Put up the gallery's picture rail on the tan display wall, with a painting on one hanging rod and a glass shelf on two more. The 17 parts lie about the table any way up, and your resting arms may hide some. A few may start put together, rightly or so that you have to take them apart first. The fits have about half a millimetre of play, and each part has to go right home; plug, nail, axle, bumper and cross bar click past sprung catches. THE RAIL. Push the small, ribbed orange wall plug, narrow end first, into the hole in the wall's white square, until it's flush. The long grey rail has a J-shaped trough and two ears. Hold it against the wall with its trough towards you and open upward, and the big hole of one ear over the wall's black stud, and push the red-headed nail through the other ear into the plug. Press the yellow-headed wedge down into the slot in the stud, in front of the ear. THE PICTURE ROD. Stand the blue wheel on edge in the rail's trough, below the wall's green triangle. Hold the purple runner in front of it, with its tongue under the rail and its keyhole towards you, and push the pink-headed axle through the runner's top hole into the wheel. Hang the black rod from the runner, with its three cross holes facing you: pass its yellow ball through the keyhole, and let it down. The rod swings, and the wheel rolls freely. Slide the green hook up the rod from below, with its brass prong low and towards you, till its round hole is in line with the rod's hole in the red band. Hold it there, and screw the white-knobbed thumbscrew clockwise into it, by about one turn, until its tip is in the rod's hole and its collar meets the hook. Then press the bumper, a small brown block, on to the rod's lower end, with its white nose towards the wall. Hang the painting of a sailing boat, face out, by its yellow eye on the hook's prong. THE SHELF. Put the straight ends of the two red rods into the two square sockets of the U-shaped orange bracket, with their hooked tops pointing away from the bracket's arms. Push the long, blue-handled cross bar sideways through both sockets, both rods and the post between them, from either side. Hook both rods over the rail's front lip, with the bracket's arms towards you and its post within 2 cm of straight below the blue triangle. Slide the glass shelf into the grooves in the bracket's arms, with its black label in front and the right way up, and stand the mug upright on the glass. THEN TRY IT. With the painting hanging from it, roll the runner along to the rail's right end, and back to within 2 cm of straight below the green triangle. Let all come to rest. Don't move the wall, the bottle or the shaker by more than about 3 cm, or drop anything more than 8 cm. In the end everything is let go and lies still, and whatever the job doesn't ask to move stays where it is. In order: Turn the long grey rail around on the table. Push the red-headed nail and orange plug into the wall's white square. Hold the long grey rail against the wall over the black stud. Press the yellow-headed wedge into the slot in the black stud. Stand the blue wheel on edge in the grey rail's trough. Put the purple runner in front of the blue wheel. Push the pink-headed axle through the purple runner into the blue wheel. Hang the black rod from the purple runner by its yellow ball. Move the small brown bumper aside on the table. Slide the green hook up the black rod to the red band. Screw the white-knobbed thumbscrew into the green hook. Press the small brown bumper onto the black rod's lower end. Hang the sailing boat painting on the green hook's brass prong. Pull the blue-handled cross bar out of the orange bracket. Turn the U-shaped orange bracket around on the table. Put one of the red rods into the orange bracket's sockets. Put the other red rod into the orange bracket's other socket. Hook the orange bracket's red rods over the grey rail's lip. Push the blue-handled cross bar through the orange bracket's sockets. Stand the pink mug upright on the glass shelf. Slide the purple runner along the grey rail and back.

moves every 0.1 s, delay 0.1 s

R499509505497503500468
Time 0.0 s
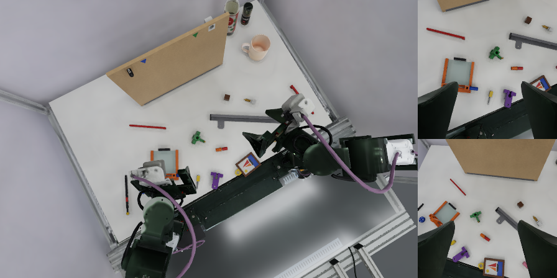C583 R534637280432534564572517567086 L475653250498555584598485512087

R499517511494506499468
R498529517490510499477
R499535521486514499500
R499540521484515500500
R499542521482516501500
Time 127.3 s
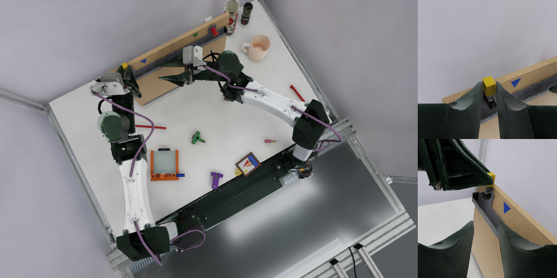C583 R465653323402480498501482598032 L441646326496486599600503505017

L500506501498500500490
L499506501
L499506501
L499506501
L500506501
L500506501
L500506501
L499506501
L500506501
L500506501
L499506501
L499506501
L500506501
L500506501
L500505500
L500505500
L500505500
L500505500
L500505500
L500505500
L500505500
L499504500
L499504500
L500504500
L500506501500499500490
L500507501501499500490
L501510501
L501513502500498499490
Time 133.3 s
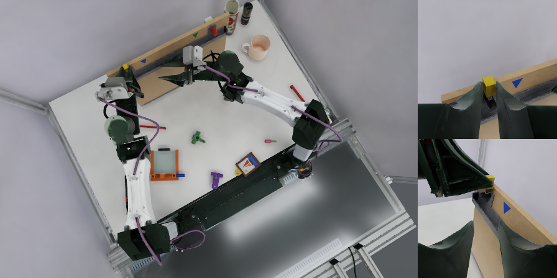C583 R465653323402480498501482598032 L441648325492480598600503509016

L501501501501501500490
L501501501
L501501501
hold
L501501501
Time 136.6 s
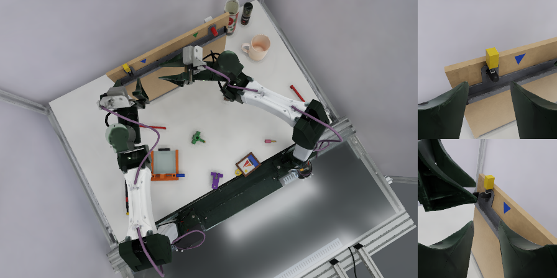C583 R465653323402480498501482598032 L439657316489492599599502511058

L480520473491493496500
L480524473490493495500
L480527472490492494500
L479526471490492494500
L479526468490491494500
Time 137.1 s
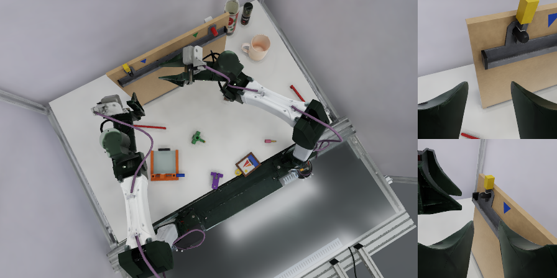C583 R465653323402480498501482598032 L432668310482508598598499518058

L480525467489491494500
L482524467490491494500
L483524465490491494500
L484526464489490494500
L485526464489491494500
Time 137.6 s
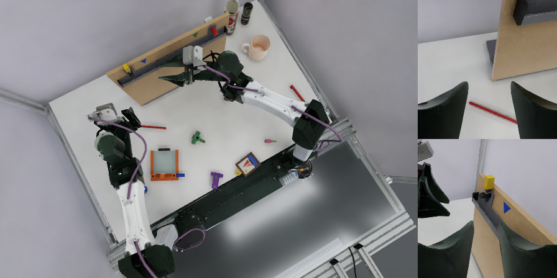C583 R465653323402480498501482598032 L425683299474530592596495528058

L486525462489490494500
L487525460489490494500
L488525460490490494500
L490524459490491494500
L491525458489490493500
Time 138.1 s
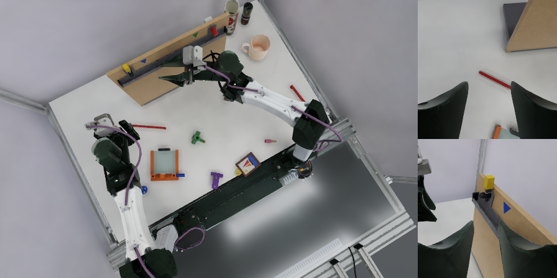C583 R465653323402480498501482598032 L421695286469549582592494538058

L493524459489491493500
L495524458489490493500
L497524456489490493500
L498523456489490493500
L500522455489490493500
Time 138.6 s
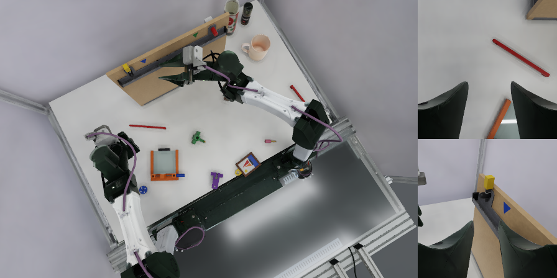C583 R465653323402480498501482598032 L419706272468566568587493548058

L501522454489490493500
L503522455489491493500
L505522453488491493500
L506521453488491493500
L507520454488491493500
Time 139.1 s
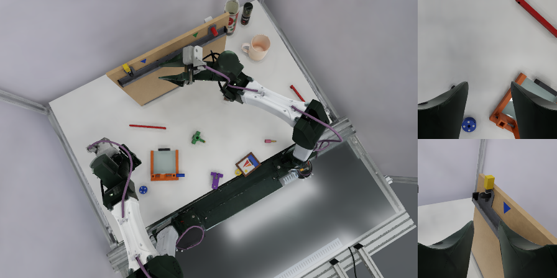C583 R465653323402480498501482598032 L420714258469578554582494556058

L509519453488490492500
L512519452488490492500
L513518453488490492500
L515519452488491492500
L514518456488491492500
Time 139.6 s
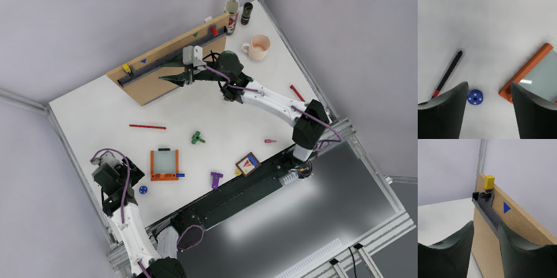C583 R465653323402480498501482598032 L424721241474590536576496565058

L513517459489492493500
L510512470493493495500
L508511475494494497500
L507511479496495498500
L506512481496495498500
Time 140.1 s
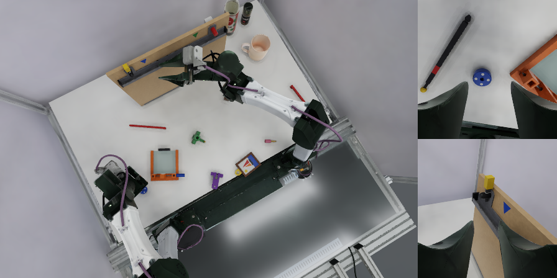C583 R465653323402480498501482598032 L427726231479595525572497569058

L505511482497495498500
L504508486497495499500
L502509489498496500500
L502511491499496500500
L501513491499497500500
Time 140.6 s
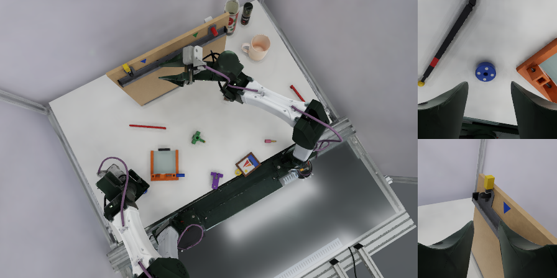C583 R465653323402480498501482598032 L429729227482596520570498571058

L500513493499497500500
L497510496500497501500
L497508497501497501500
L497506497501497502500
L497506497501497502500
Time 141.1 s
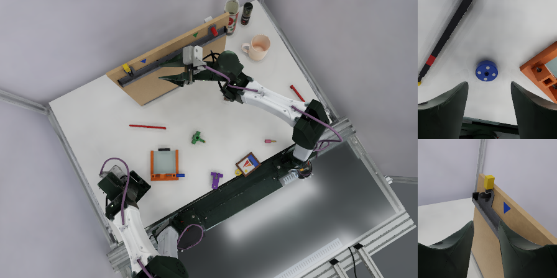C583 R465653323402480498501482598032 L430731226483597518570499572058

L497505498501498502500
L497505498501498502500
L498503498
L498501500
L498499501
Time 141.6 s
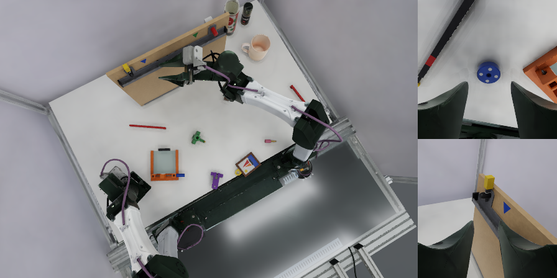C583 R465653323402480498501482598032 L429732225482597518569499573058

L498498501
hold
hold
hold
hold
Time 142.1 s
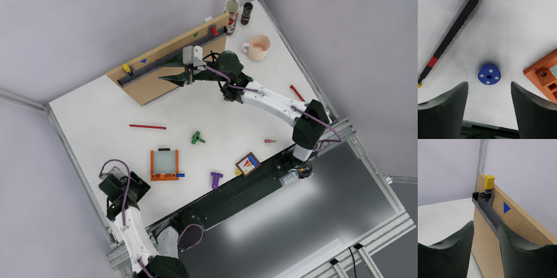C583 R465653323402480498501482598032 L429732225481596519568499573058

hold
L500504500
L500507500
L499510501
L499511501
L498510502
L498511502
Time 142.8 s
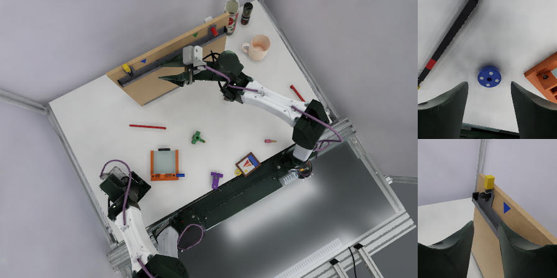C583 R465653323402480498501482598032 L429734225481596519568499573058

L498511502
L498510501
L499508501
L499505501
L500504501
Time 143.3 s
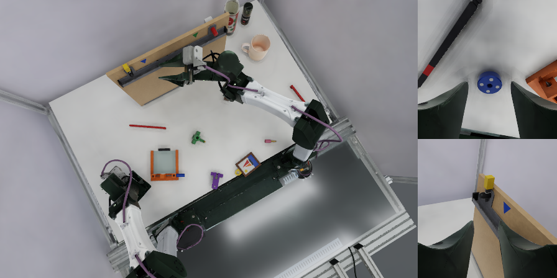C583 R465653323402480498501482598032 L428736226480596519568499573058

L500504500
L501505499
L501504499
L501502500
hold
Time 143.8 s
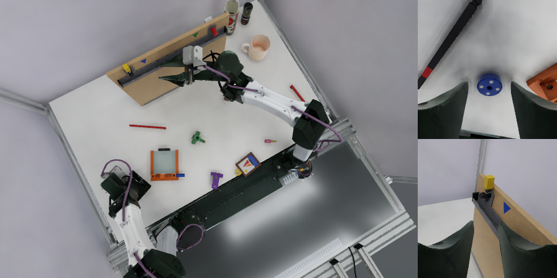C583 R465653323402480498501482598032 L428737226481596519568499573058

hold
hold
L500500500500500500460
L500500500500500500460
L500500500500500500460
L500500501500500500468
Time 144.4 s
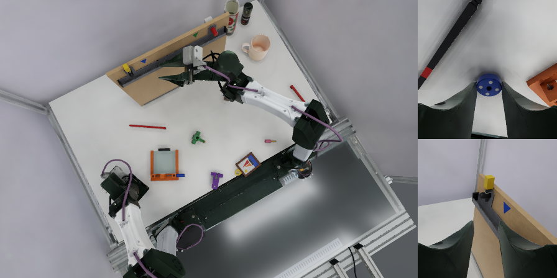C583 R465653323402480498501482598032 L428737226481596518568499573033

L500500500500500500468
L500500500500500500468
L500489500
L500479500
L500470500
L499461502
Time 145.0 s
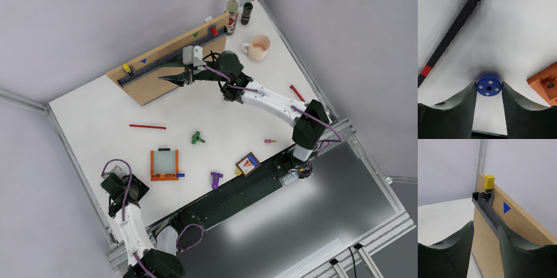C583 R465653323402480498501482598032 L429735225482597517568499573033

L498468502
L501479499
L503489497
L503492497
L500492500
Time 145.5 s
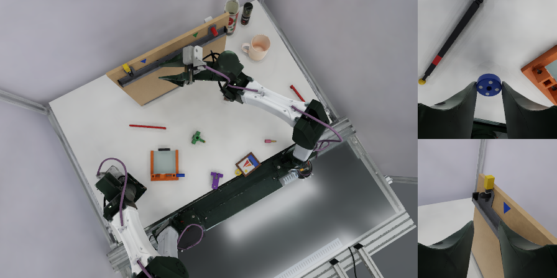C583 R465653323402480498501482598032 L428729226482597518568499573033

L499491501
L498492502
L498493502
L499496501
hold
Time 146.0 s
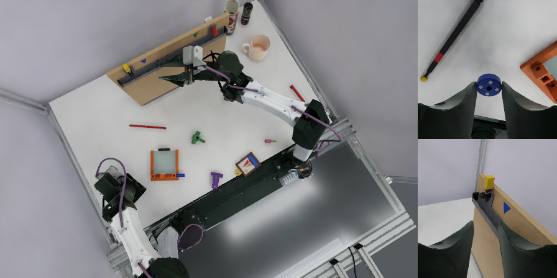C583 R465653323402480498501482598032 L428727226481596518568499573033

hold
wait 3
R514500505499503497500 L495495509501502504490
R528500510498506495500 L491490518502505507490
R527501509498505495500 L491490517502505507490
R536496513498507494500 L490488523503507509490
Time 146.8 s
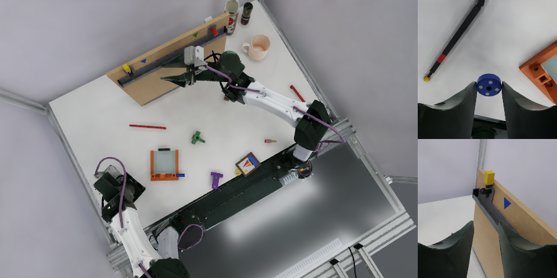C583 R468654323401483499502484599032 L427725228479596520569500572033

R540495514499508493500 L489488525503507511490
R542503513497509490500 L487486529503508513490
R545505514497510489500 L485481536505509515490
R546507515497510489500 L484478539506509516490
R543511515496509489500 L485477540506510516490
